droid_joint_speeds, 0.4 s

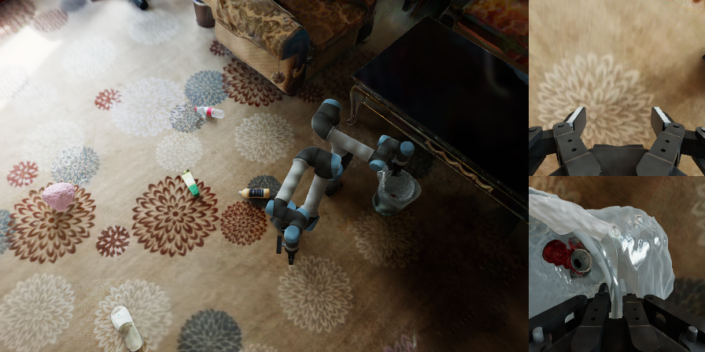R joints -342 -113 117 -95 -90 -221, -271 -435 292, -2 0 -100, 86 -52 -2, 7. L joints -65 -122 120 -91 -85 69, -258 398 310, -11 3 -99, 71 -70 -10, 71. Camera -600 867 2345, 36 -29 -89, -64 -77 0

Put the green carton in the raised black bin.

[0.80, -0.10, 0.04, -0.02, -0.09, 1.08, 1.00, -1.03, 0.04, 0.05, 0.06, 0.15, -0.75, 0.16]
